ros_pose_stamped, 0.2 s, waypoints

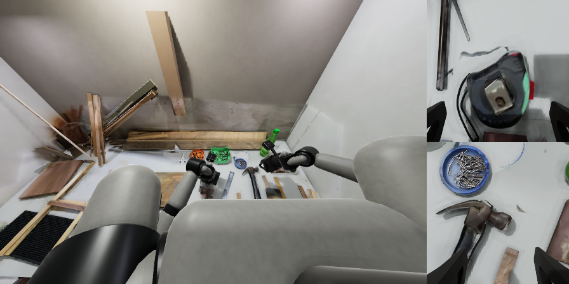R 432 -220 125, 46 21 -86, 43 -90 0, 56. L 395 91 57, 34 -13 -93, -38 -92 -1, 87. Base. Camera 63 61 677, 70 0 -72, 0 -100 0
right_pose: {position: {x: 0.4317, y: -0.2203, z: 0.1247}, orientation: {x: -0.942, y: -0.211, z: -0.256, w: 0.057}}
right_gripper: {position: 0.0557}
left_pose: {position: {x: 0.3950, y: 0.0912, z: 0.0575}, orientation: {x: 0.964, y: -0.192, z: 0.182, w: 0.030}}
left_gripper: {position: 0.0867}
base: {forward: 0.0000, left: 0.0000, turn_left: 0.000}

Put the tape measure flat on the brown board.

right_pose: {position: {x: 0.4323, y: -0.2192, z: 0.1251}, orientation: {x: -0.941, y: -0.211, z: -0.258, w: 0.055}}
right_gripper: {position: 0.0566}
left_pose: {position: {x: 0.4010, y: 0.0892, z: 0.0495}, orientation: {x: 0.964, y: -0.184, z: 0.191, w: 0.025}}
left_gripper: {position: 0.0880}
base: {forward: 0.0000, left: 0.0000, turn_left: -0.001}
